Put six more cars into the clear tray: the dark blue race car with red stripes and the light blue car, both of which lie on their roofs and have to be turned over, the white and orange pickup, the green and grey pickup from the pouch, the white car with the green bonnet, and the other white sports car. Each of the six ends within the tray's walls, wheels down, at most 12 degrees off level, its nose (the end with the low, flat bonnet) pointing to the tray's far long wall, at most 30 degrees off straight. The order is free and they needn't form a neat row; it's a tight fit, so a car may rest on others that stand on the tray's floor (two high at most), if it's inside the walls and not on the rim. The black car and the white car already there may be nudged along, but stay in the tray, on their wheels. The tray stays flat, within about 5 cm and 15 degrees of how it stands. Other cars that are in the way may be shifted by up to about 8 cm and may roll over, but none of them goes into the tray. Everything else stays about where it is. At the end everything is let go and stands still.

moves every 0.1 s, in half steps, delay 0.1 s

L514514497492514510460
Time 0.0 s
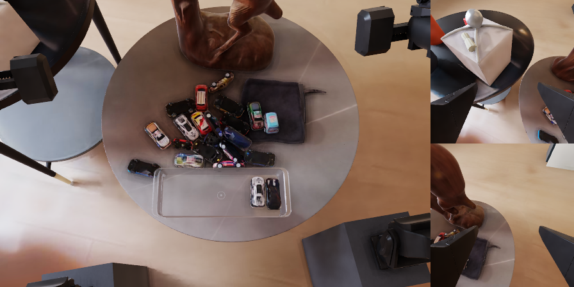C570 R570619350484564575598501519086 L418619324486564575598501518087

L527528495484528521460
L553552488471554538468
L570568484461574550490
L578576483458588557507
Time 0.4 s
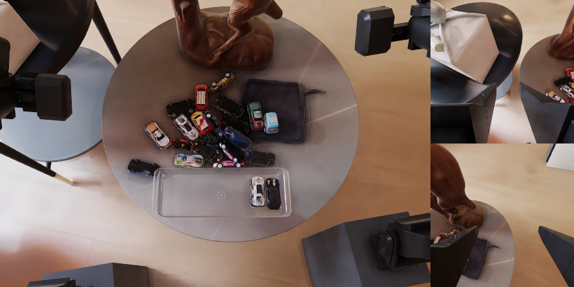C570 R570619350484564575598501519086 L428628321495575566595523481041

L578576483462594554500
L579576485465598550500
L579576485466600547500
L574576492470600545500
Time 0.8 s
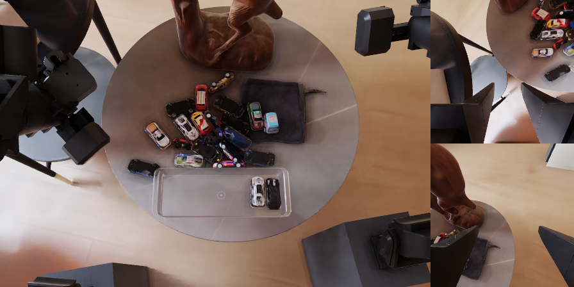C570 R570619350484564575598501519086 L443643318505590544549537421037

L569578501469600541500
L565582512470600536500
L563584518472602532500
L561584519470600526500
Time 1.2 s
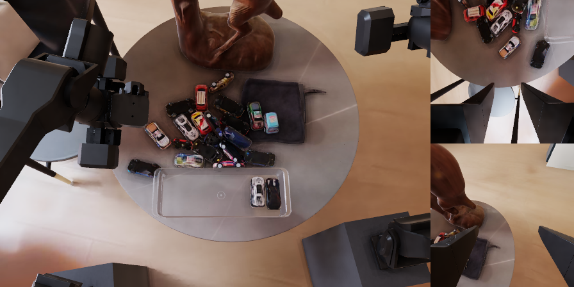C570 R570619350484564575598501519086 L457660319505598520476521405037

L561584519470598524500
L548564515477578517500
L533544512483556509500
L514520508493526503500
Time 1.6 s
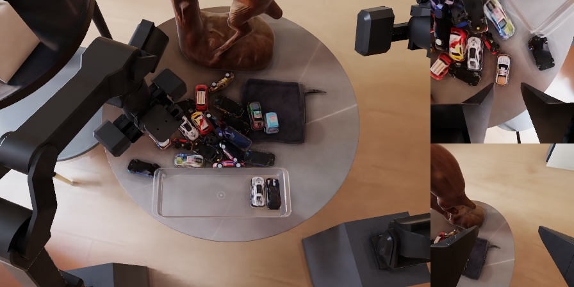C570 R570619350484564575598501519086 L466673322500600501428501431037

L504506501498510502500
hold
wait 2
L500516502
L502536500
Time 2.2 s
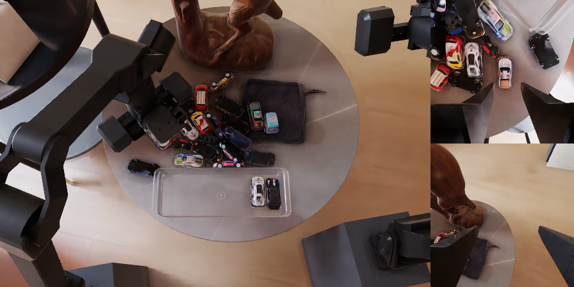C570 R570619350484564575598501519086 L467675322500600500425500434037

L502554502
L500564502
L500550500
L500532500
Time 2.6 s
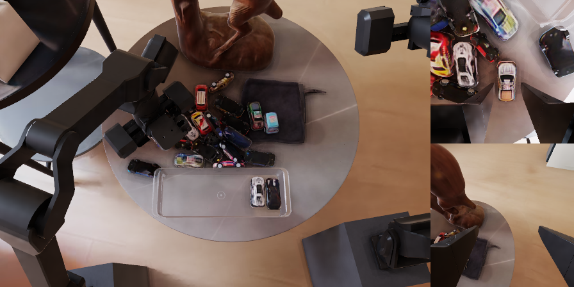C570 R570619350484564575598501519086 L467686323500600500425500434037

L502514500500498498462
L500508498500498500462
L500502502500500500475
L500502498500502500478
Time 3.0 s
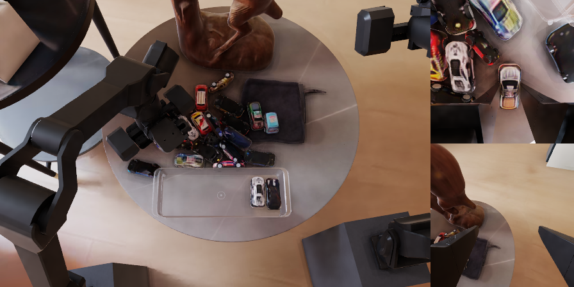C570 R570619350484564575598501519086 L467687323500600500425500433023

L500500500500500500478
L500500500500500500478
L500500500
hold
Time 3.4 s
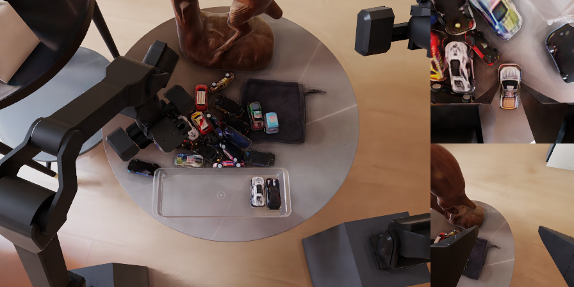C570 R570619350484564575598501519086 L467687323500600500425500434023

hold
L500486500
L500470500
L500442500
L500420498500498500490
L518430486500470498490
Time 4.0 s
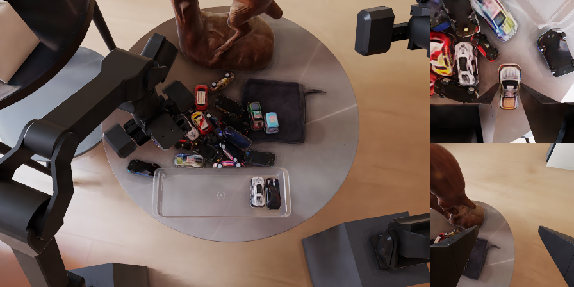C570 R570619350484564575598501519086 L467678323500600500425500434023

L535452473500444498490
L557478458499412496490
L570486450499394496490
L573492445497386496490
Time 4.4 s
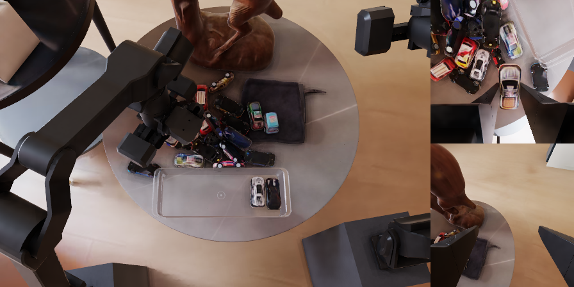C570 R570619350484564575598501519086 L477672315500600499471499404023

L575492445497386496490
L573498445497386496490
L573502445499386496490
L573508445499384496490
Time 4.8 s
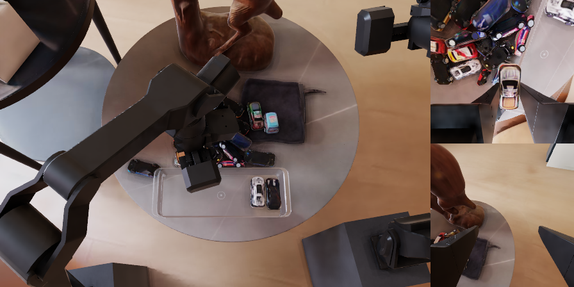C570 R570619350484564575598501519086 L491671304500600499548499412023

L573512445497386496490
L573514447497386496490
L572514449497386496490
L555510459497410496490
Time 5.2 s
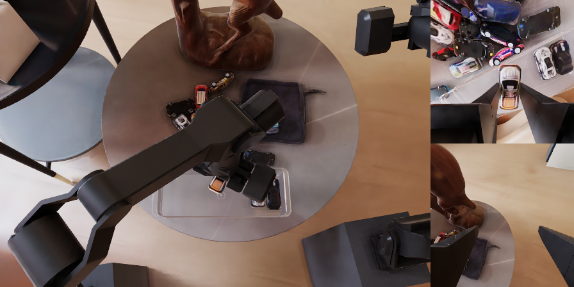C570 R570619350484564575598501519086 L506674293500600499596500473023

L541508470498436498490
L520502488500470498490
L507500497502490498490
hold
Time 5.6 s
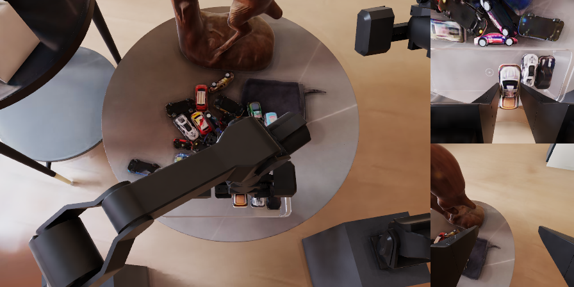C570 R570619350484564575598501519086 L511676289500600499600500502023

hold
hold
hold
L500512500
L500526500
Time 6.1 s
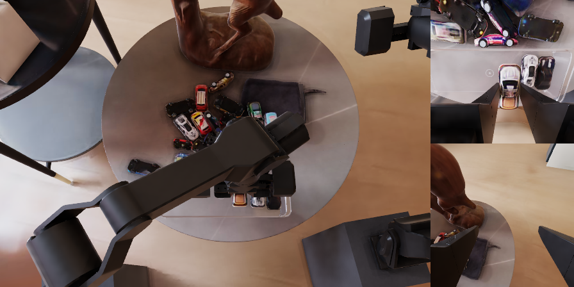C570 R570619350484564575598501519086 L511676289501600499600499502023

L500544500
L500554502
L504544501
L508528500
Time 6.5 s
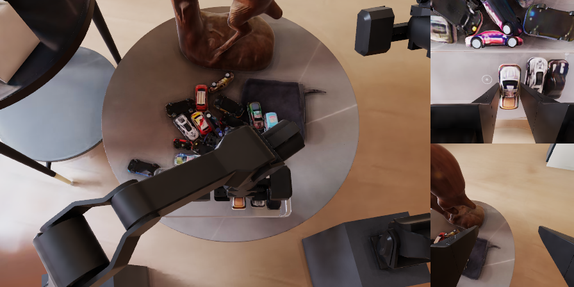C570 R570619350484564575598501519086 L511685289501600499600499502023

L510510500
L508504500
L506500501500500500514
L504500499500502500510
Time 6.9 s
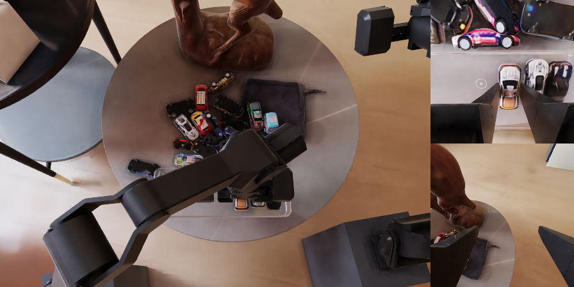C570 R570619350484564575598501519086 L513687289501600499600499501023

L500500502500500500510
hold
hold
hold
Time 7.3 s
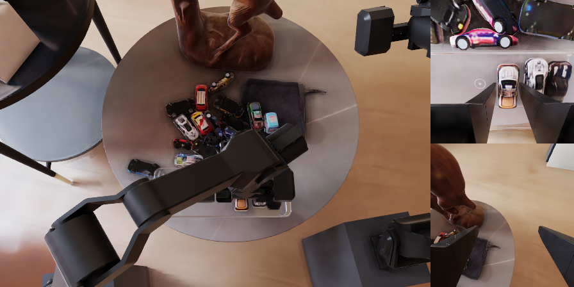C570 R570619350484564575598501519086 L513687289501600499600499501032

hold
L500484500
L500472500
L498448500
L496430503
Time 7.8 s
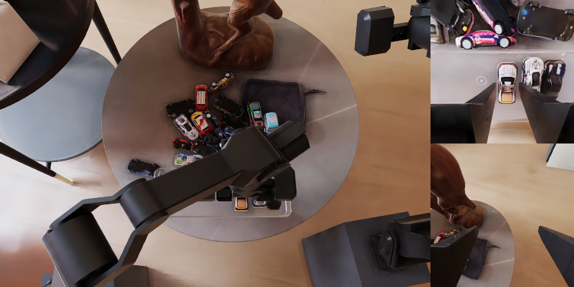C570 R570619350484564575598501519086 L513682289500600499600500501032

L477438527500488500507
L455458551500476500507
L434476580500462500500
L424484594500456500500
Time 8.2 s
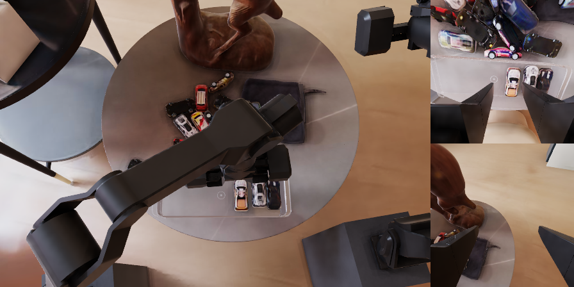C570 R570619350484564575598501519086 L506672298501600499599500515039

L420498601500454500500
L419506599500454500500
L421514597500456500500
L423518596502458500500
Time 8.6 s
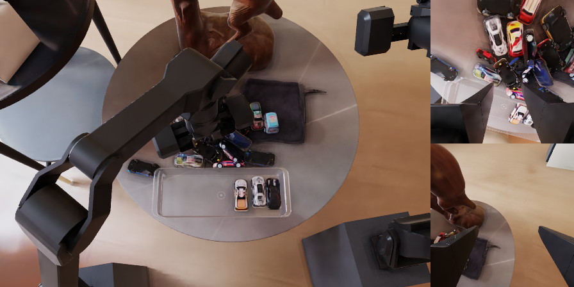C570 R570619350484564575598501519086 L489673318501600499589500546039

L439516575500468500500
L457512553500478498500
L480506524500490500500
L495502507
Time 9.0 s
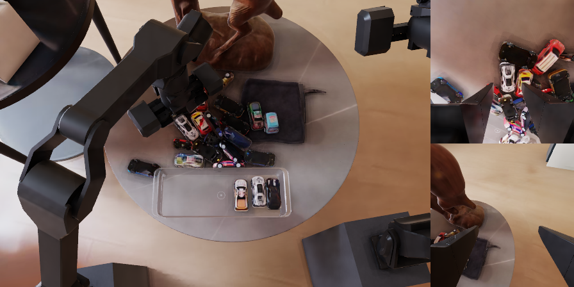C570 R570619350484564575598501519086 L480676330500600500580500560039

hold
hold
hold
hold
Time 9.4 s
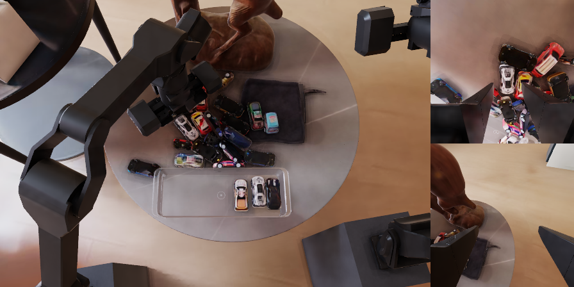C570 R570619350484564575598501519086 L480676330500600500580500560039

L500512500
L500526500
L500544498
L500554498500502500500
L503548495
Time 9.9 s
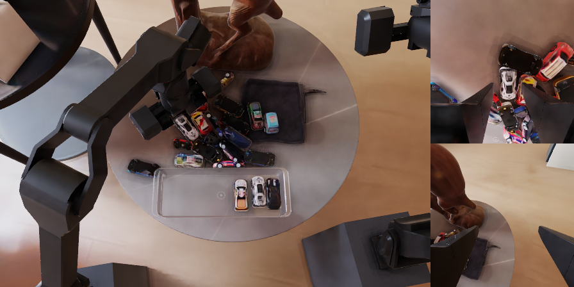C570 R570619350484564575598501519086 L480683329500600500580500560039

L505534495
L505516493
L504506491
L503502493498500500461
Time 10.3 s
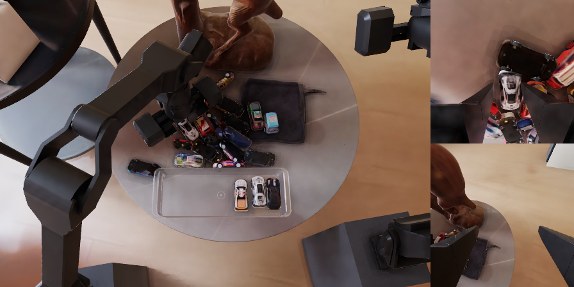C570 R570619350484564575598501519086 L481688328500600500580500560039

L502500498500500500461
L502498500500500500475
L498500500500500500477
L500498502500500500477
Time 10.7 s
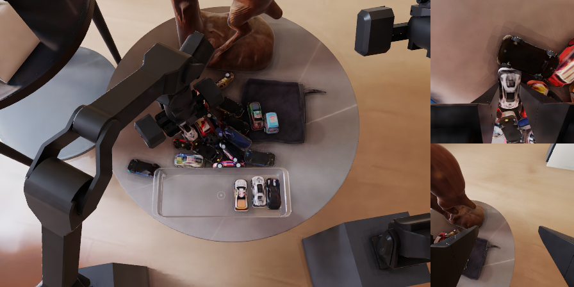C570 R570619350484564575598501519086 L481688328500600499580500560024

L500500500500500500477
hold
hold
L500484500
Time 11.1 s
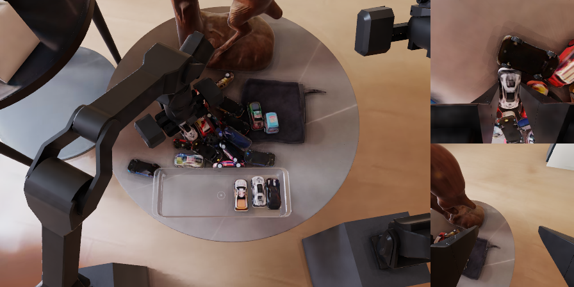C570 R570619350484564575598501519086 L481688328500600499580500560024

L500468498
L500440498
L502422498500504500490
L508434488502532500490
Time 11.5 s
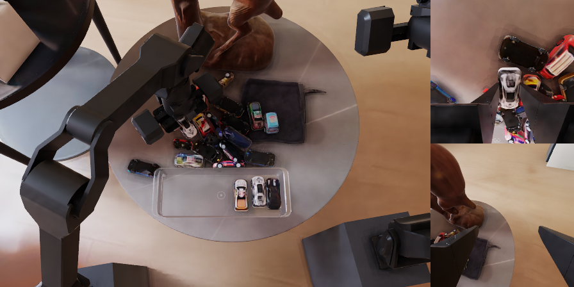C570 R570619350484564575598501519086 L481676327500600499582500557024

L512456475500560502490
L519482464500592502490
L521492461502608502490
L521498453503616504490
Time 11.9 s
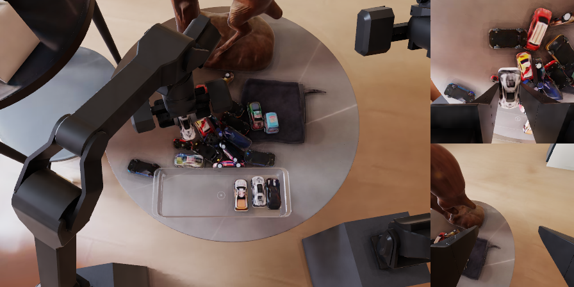C570 R570619350484564575598501519086 L484672321500600499600500507024

L522498455503616504490
L524496455501616504490
L524496457500616502490
L522496457502616502490
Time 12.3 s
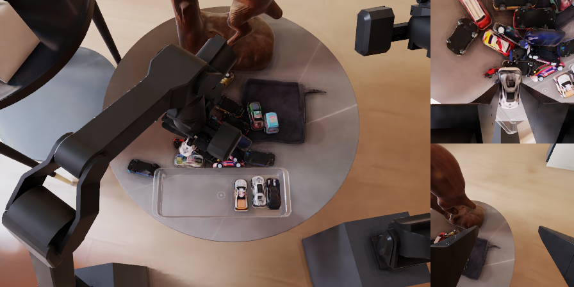C570 R570619350484564575598501519086 L489671312499600499574500433024

L522498455502618502490
L522504455503618504490
L522508455503618504490
L522512457502618502490
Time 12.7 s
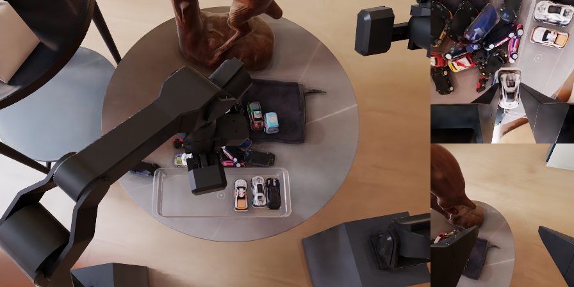C570 R570619350484564575598501519086 L493671303499600499501499400024

L522512457502618502490
L522512457502618502490
L524510455503618504490
L522512457503618504490
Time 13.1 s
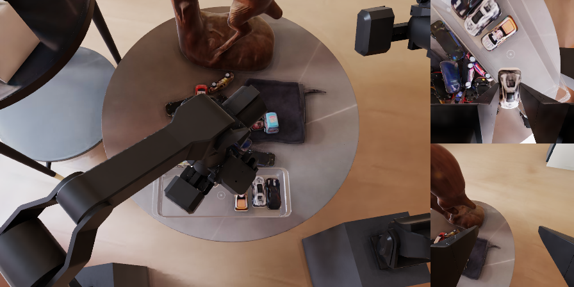C570 R570619350484564575598501519086 L497673295499600500427499432024

L522512457502618502490
L516508466502592502490
L514506475500568502490
L506502489500532500490
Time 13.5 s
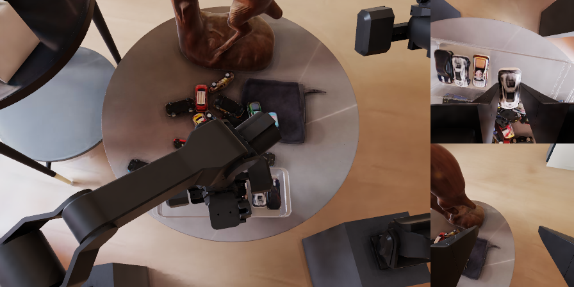C570 R570619350484564575598501519086 L501675288499600500400499491024

L504500497500510500490
hold
hold
hold
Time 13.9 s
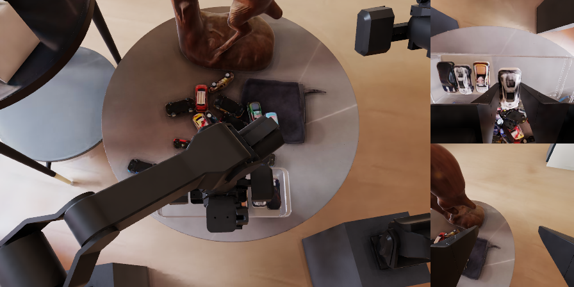C570 R570619350484564575598501519086 L501675287499600500400499496024

hold
L500516502
L501532504
L501550504
L502558502
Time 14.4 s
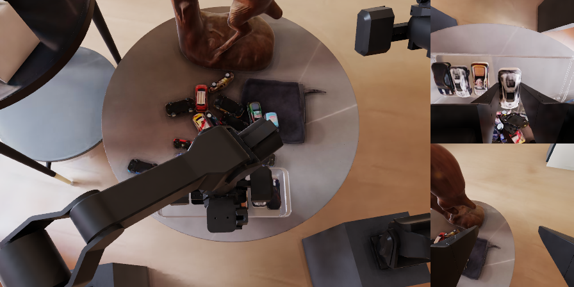C570 R570619350484564575598501519086 L501681288499600500400499495024

L509542502
L513522502
L516506501
L514502499
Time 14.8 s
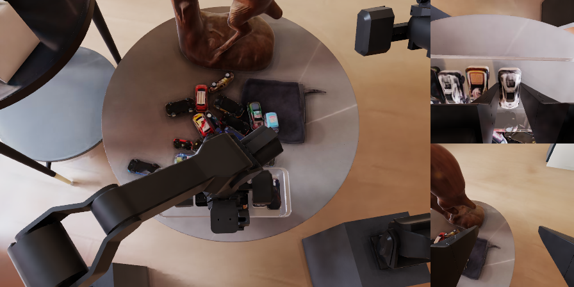C570 R570619350484564575598501519086 L503687288499600500400499496024

L510500500502500500514
L502500502500500500511
L500502500500500500510
hold
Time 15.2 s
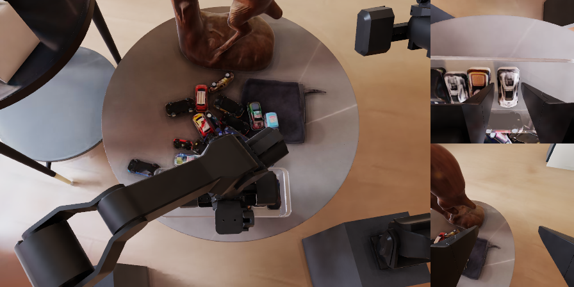C570 R570619350484564575598501519086 L505686288499600500400499496031

hold
hold
hold
L500482500
L500466498
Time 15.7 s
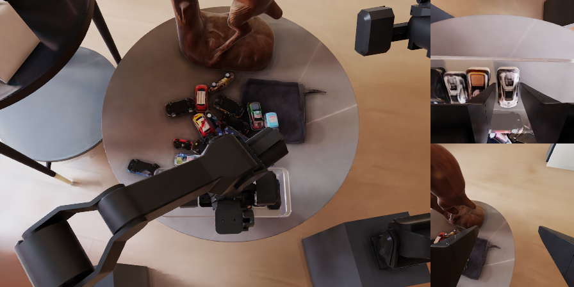C570 R570619350484564575598501519086 L505686288499600500400499496032

L494440501500496500500
L487426505498490500500
L451440522494460503509
L413462535489430508509
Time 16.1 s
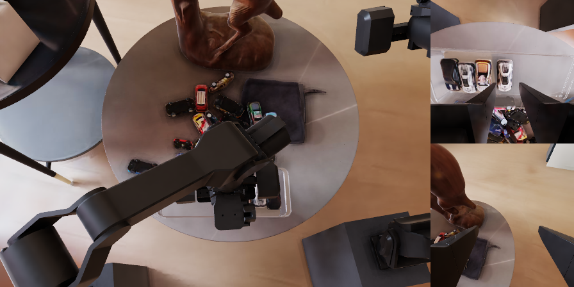C570 R570619350484564575598501519086 L501673289498600499401498486037

L387484548486406513505
L376492553485394515500
L372508553485388515500
L374518553485388517500
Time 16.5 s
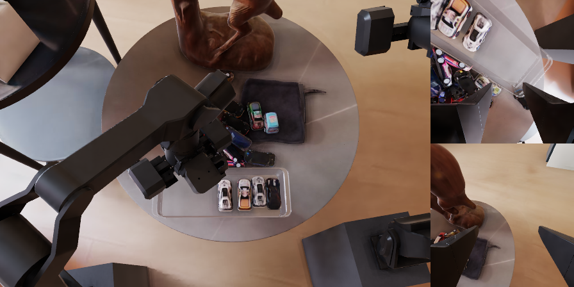C570 R570619350484564575598501519086 L477671300493599486435484425043

L402520541488412512500
L426514531490436510500
L468506514495470505500
L489502504498490502500
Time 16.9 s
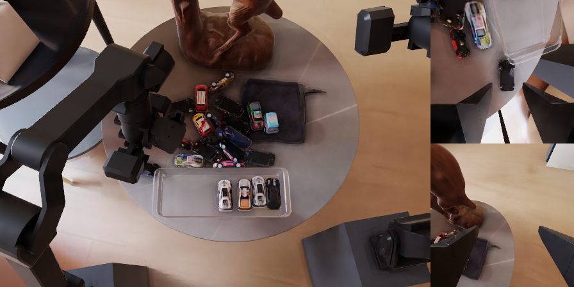C570 R570619350484564575598501519086 L461674306494597476480475405043

hold
hold
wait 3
L501514496
L500530492
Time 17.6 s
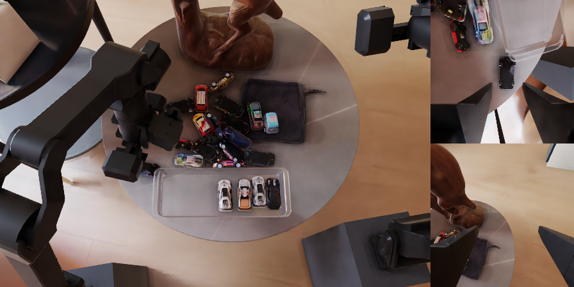C570 R570619350484564575598501519086 L461676305494597476479475406043

L498546488
L497554486
L500542490
L498526492
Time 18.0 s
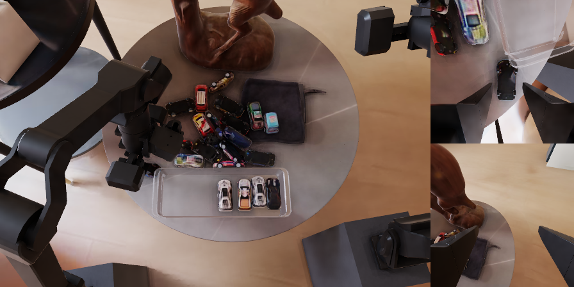C570 R570619350484564575598501519086 L461684303494597476478476405043

L500512498500500500460
L500506498500500500460
L500500500500500500473
L500500500500500500476
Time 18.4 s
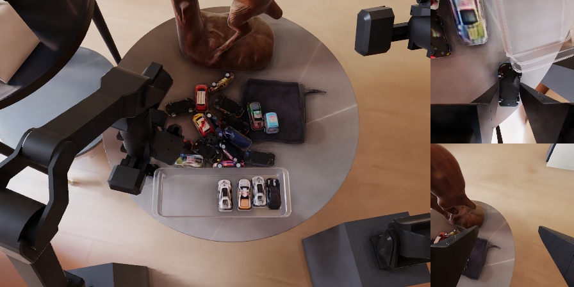C570 R570619350484564575598501519086 L461686303494597476478476405024

L500500500500500500476
L500502500500498500476
hold
L497498507
L496498513
L494498530
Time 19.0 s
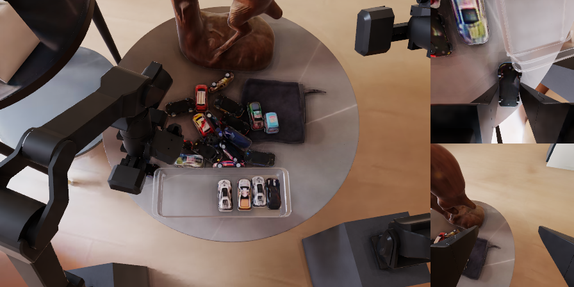C570 R570619350484564575598501519086 L461686305494597476479475405024

L493498540
L494498534
L496502523
L498502511500500500515
